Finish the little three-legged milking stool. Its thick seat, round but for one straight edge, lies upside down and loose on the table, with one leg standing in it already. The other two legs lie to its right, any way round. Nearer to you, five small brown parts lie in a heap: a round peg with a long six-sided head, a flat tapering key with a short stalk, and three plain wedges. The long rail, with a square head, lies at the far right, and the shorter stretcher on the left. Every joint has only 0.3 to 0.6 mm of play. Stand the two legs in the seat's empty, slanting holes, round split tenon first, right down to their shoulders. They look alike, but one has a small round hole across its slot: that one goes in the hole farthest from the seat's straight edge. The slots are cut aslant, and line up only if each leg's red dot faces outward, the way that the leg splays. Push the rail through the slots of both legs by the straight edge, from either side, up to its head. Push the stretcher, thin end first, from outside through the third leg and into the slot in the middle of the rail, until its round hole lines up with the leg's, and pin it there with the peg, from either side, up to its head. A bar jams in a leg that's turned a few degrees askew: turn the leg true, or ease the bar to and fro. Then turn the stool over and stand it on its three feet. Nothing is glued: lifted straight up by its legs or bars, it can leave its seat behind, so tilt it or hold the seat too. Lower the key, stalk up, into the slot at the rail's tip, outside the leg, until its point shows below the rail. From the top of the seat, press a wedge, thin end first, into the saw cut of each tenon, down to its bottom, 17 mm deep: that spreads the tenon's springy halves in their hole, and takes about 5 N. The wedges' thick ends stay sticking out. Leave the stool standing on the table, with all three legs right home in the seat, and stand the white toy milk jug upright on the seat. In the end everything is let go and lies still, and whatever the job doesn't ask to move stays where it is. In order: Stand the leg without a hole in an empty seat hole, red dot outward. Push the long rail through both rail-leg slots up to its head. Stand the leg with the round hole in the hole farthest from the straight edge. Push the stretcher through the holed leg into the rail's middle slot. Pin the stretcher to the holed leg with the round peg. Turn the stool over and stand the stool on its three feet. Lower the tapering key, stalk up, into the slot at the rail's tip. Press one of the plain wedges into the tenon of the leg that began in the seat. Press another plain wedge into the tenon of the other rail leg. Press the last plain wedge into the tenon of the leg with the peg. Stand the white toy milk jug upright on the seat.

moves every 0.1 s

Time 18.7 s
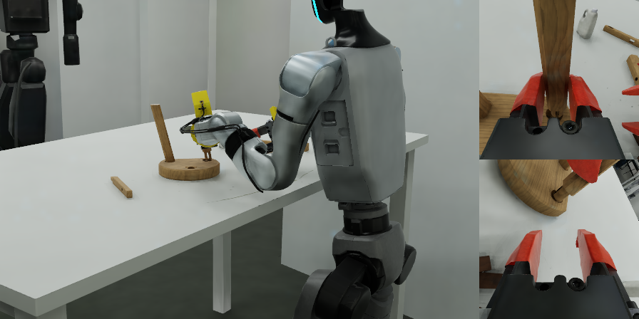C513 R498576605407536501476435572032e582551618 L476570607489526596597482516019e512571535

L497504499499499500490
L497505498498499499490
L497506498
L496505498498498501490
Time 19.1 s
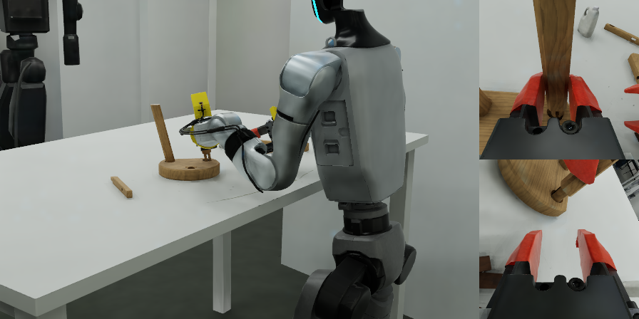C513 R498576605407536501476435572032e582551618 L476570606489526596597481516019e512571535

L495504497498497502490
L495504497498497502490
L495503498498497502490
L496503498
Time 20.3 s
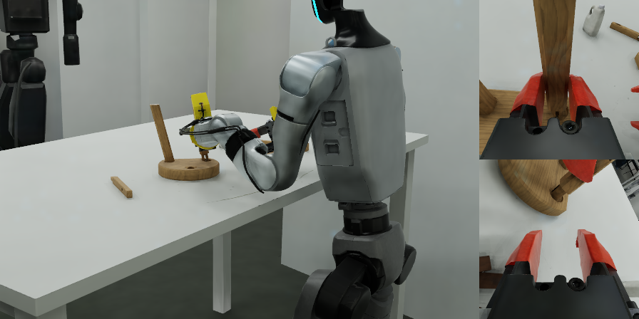C513 R498576605407536501476435572032e582551618 L475571606486527595597484518019e512571534

hold
L502502499498500504490
L503502499497500509490
L504502499496500513490
L504503499496500514490
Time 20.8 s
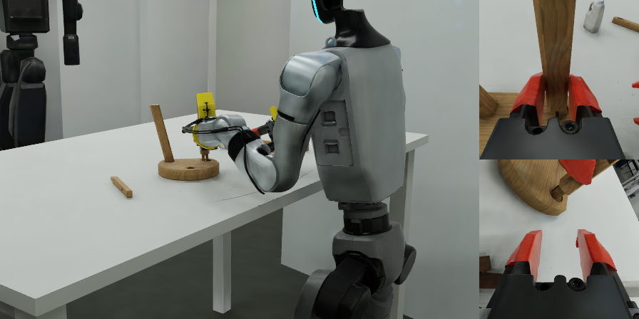C513 R498576605407536501476435572032e582551618 L476571606484527595598495518019e513572533

L504503499497501514490
L505503499497501515490
L505503499497501515490
L506504500496500514490
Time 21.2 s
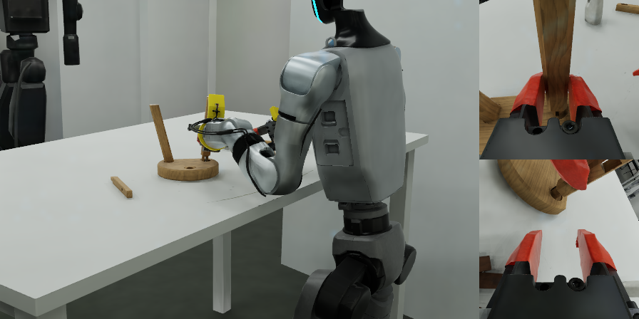C513 R498576605407536501476435572032e582551618 L478572606481528594598512517019e514572530

L504504500498501509490
L504503501501502505490
L502503502502503502490
L502504502502502501490
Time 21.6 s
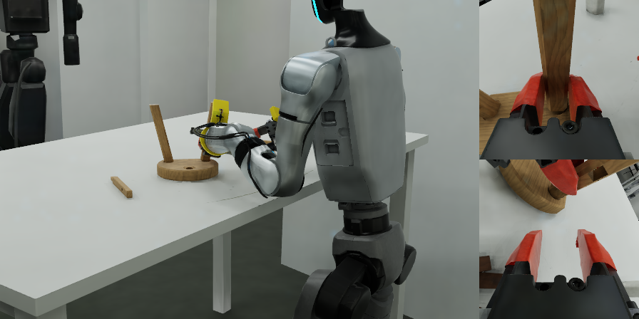C513 R498576605407536501476435572032e582551618 L478574605479529593597518516019e514572528

L502503502503502500490
L501503502503502500490
L501503501
L502503500
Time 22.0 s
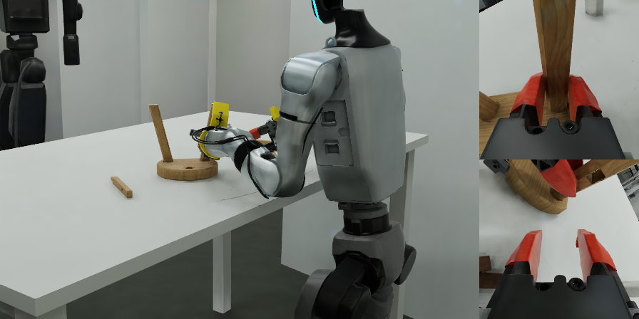C513 R498576605407536501476435572032e582551618 L478575606480526595597520515019e515573528

L502502500
L502502500
L502503500
L502503500
L502503500
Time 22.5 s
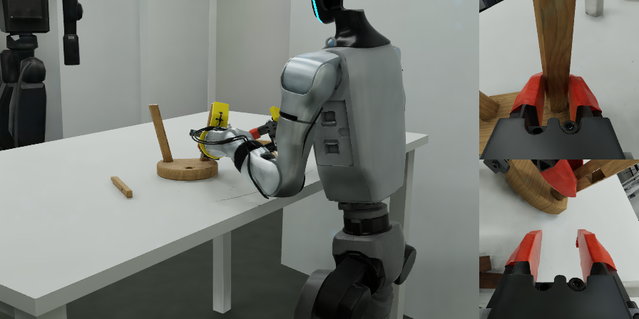C513 R498576605407536501476435572032e583551618 L478575606480525595597520515019e515573528

L502502500
R522496511492508500500 L502502500
R543492523485515500500 L502502500
R555484530481520501500 L501502500
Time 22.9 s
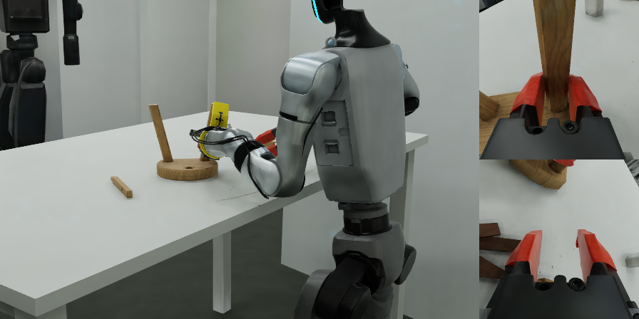C513 R509578610409540508482443580032e591546616 L478575606480525595597520515019e515573528

R551476531481520505500 L501502500
R549476532480520506500 L501502500
R548476535481521507500 L501502500
R539484546482522508500 L501502500
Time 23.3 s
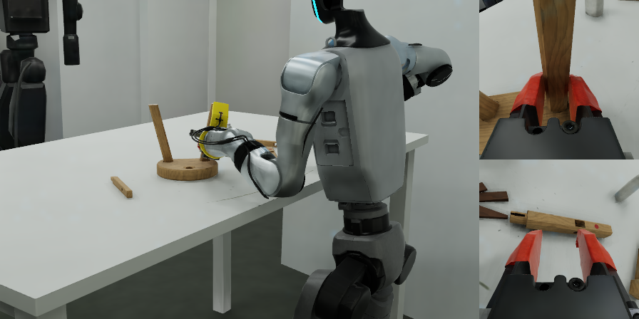C513 R530574620413544521505466594032e605529611 L478575606480525595597519515019e515573528

R531493555483523510500 L501502500
R526504563483524510500 L502502500
R530515564481525507500 L501502500
R532521564480526505500 L501502500
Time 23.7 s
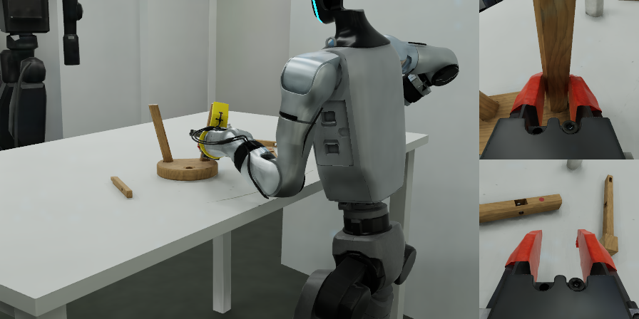C513 R538575639416541535533488593032e608529608 L478575606480525595597519515019e515573528

R534523564480526505500 L501502500
R526518542486518502500 L501502500
R518512521493509499500 L501502500
R509505506498503498500 L502502500
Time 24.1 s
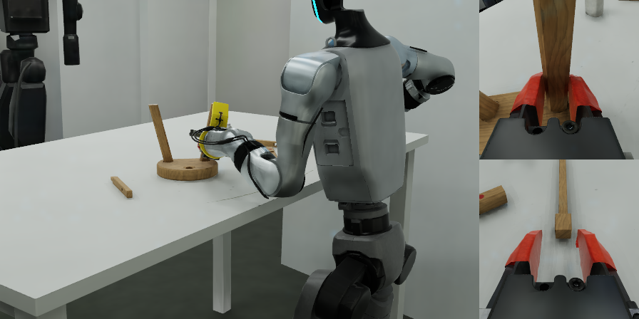C513 R544580652421543544550502587032e606533608 L478575606480525595597519515019e515573528

R506502504 L501502500
R505502503 L501502500
R504502503 L501502500
R503501502 L501502500
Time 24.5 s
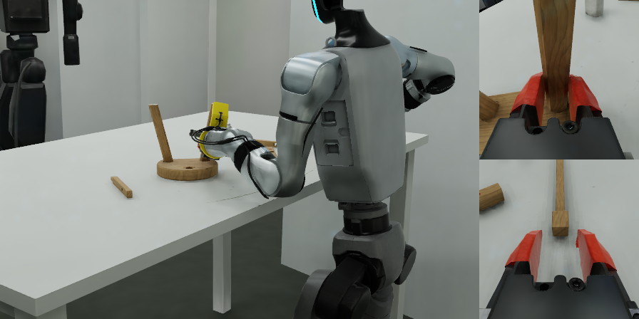C513 R545580652422544545551502586032e607533608 L478575606480525595597519515019e515573528

R502500502 L502502500
L501502500
L501502500
L502502500
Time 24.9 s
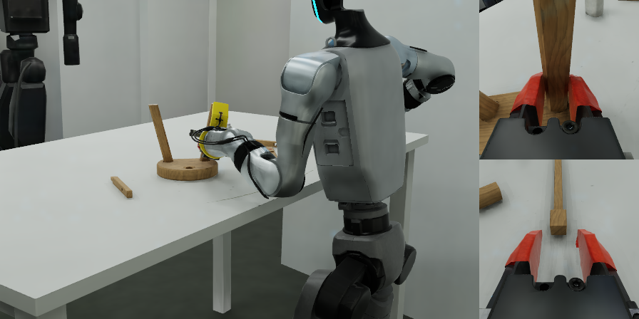C513 R545580653422544545551502586032e606534608 L478575606480525595597519515019e515573528

L501502500
L501502500
R494506503 L501502500
R489511505500500501500 L501502500
R490513503 L501502500
R495514501 L502502500
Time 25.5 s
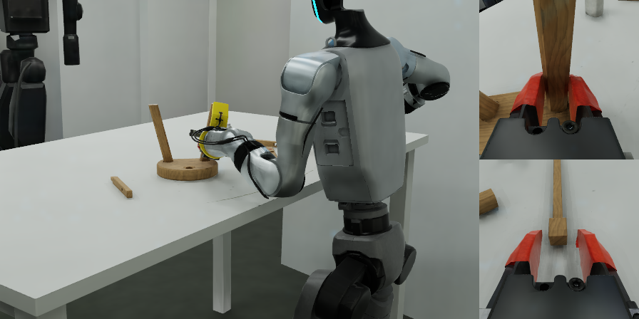C513 R542582655422542546552503586032e604537609 L478575606480525595597519515019e515573528

R495512501501499499500 L501502500
R493510502 L501502500
R494510501 L501502500
R495507500 L501502500
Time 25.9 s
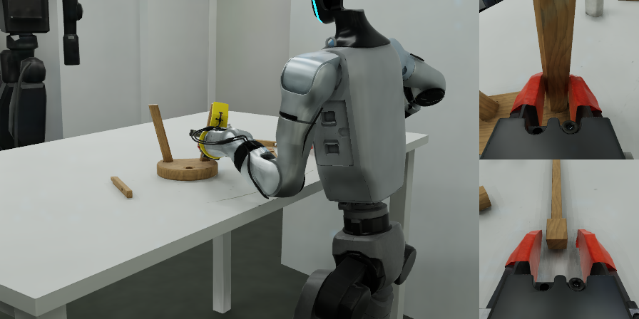C513 R540585656422542546552502586032e602541610 L478575606480525595597519515019e515573528

R495507500 L501502500
R494506501 L502502500
R493505501 L502502500
R495504500500499499468 L501502500
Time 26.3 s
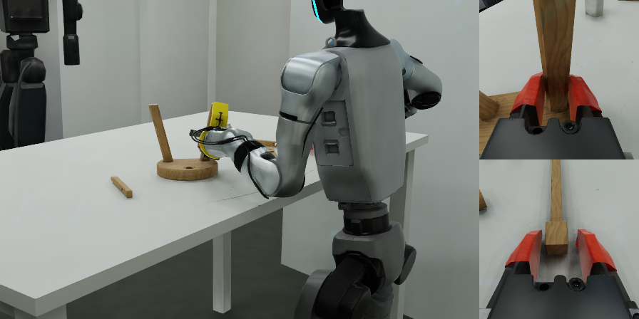C513 R538587657422542546552502586025e601542611 L478575606480525595597519515019e515573528

R498503498500499499468 L501502500
R499502498500499500481 L501502500
R499502498500499500482 L501502500
R499502498500499500482 L501502500
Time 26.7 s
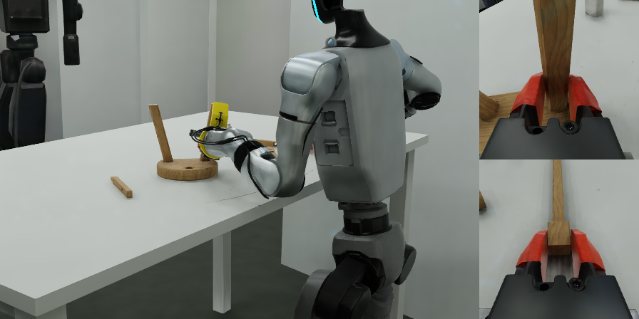C513 R538587657422542546551502586019e601543611 L478575606480525595597519515019e515573528

R499502498 L502502500
R499502498 L501502500
R499502498 L501502500
R499502498 L501502500
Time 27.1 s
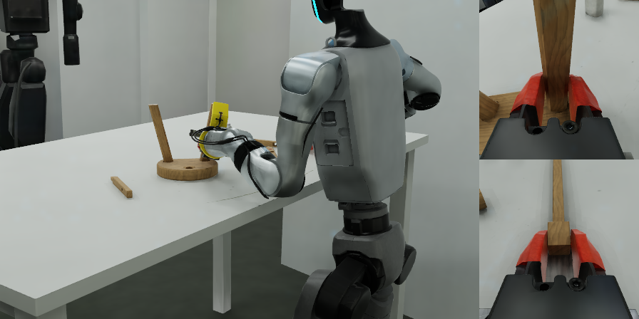C513 R538587657422542546551501586019e601542611 L478575606480525595597519515019e515573528

R500502498 L502502500
R500502498 L501502500
L501502500
L501502500
L501502500
L502502500
R501483490499496499490 L501502500501494500490
R501464481498493500490 L500502499502488501490
R498454465498487503490 L499502499502483501490
R490451454499482508490 L499502499501482502490
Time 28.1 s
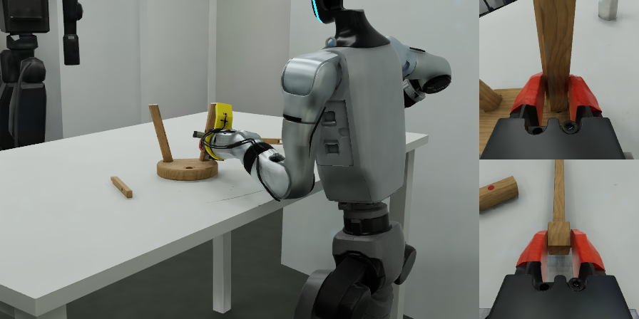C513 R541581646420549534541504591018e605532610 L477575606466522592594519530019e520574529

R484455445500477509490 L498502499501482502490
R483465466502484508490e505480497 L499502499500488502490e511501502
R485475487504492508490e501493500 L500502499500495501490e500500498
R488478479503488506490 L501502500501493501490
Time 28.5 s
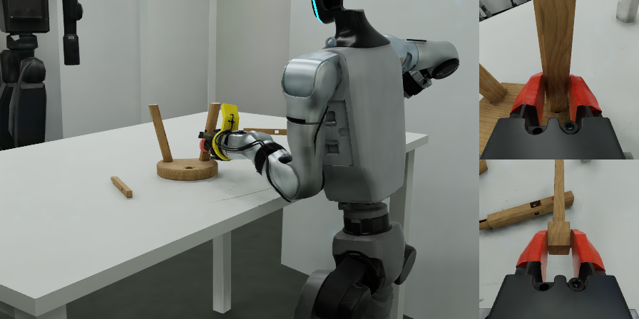C513 R538573634413545519525508597018e608524609 L477575606454519587588520542019e524574530

R485481459501479504490 L500502500501493500490
R479479445500471504490 L500502499500495500490
R472484453501473505490 L501502500
R471492461501476503490 L501502499
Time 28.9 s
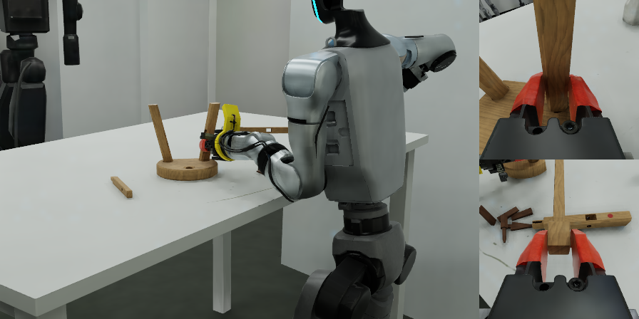C513 R531568618410543491494509599018e606521611 L477574605450518585586519547019e525574531

R473498476500486502490 L501502499
R478502487499495500490 L501502499
R488503496 L501502499
R495501499 L500502499
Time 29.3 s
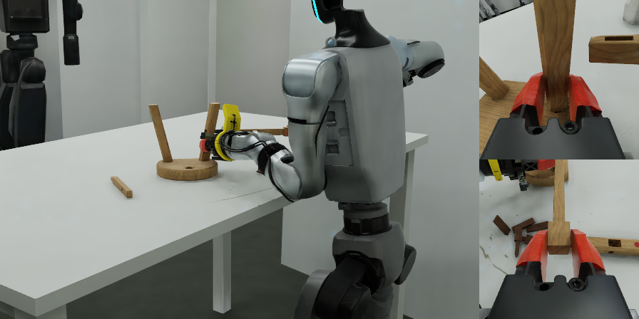C513 R525569613411543482484509598018e602525615 L477574605450518585586520547019e525574531

L500502499
R497495501 L500502499
R496495502 L500502499
R497495502
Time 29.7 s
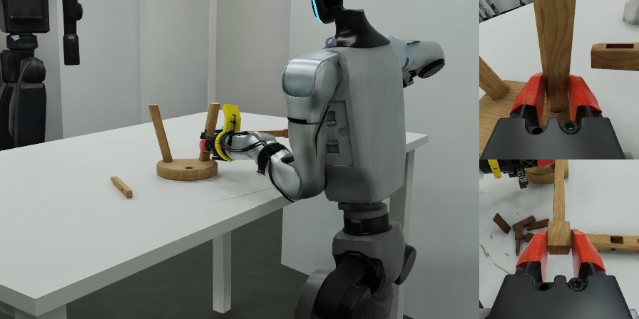C513 R525569612412543482485509598018e602525615 L477574605450518585586520547019e525574531

R497496502 L500502500
R498497501
R498497501 L500502500
R500499501 L500502500
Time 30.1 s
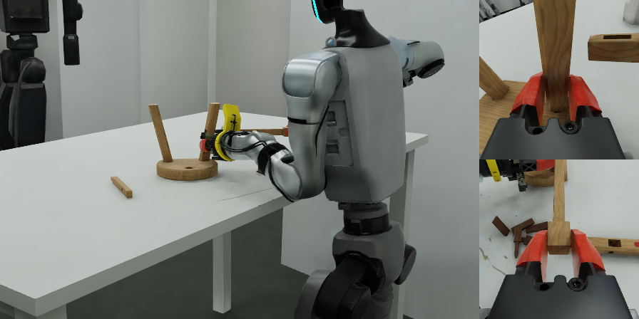C513 R524569613411542483485509599018e602525615 L477574605450518585586520547019e525574531

L500502500
L500502500
hold
L500502500
R498500500500499499490
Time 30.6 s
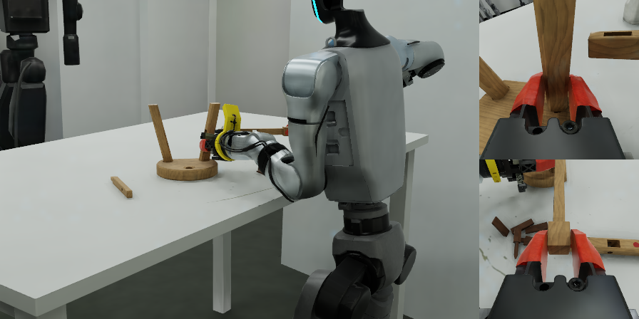C513 R524568613411542483485508599018e602525615 L477574605450518585586520547019e525574531

R496501500 L500502500
R496503500501499499490 L500502500
R497505499501499498490 L500502500499499500490
R497504498
